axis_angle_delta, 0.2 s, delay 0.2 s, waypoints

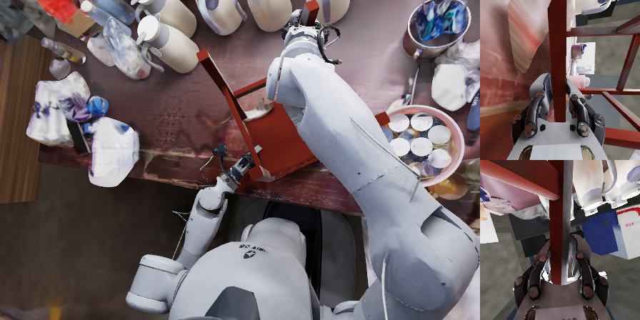R 666 -56 367, 77 12 -63, 5 97 24, 30. L 390 115 66, 81 -52 -26, 16 -23 96, 25. Camera 329 -162 954, 1 36 -93, 12 -93 -36

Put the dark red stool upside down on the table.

right position: 0.4 -0.4 -0.2; rotation: 0.57 -0.78 -0.25 1.4; gripper: 0.0
left position: -0.2 -0.4 -0.2; rotation: -0.02 -0.80 -0.60 1.2; gripper: 0.0
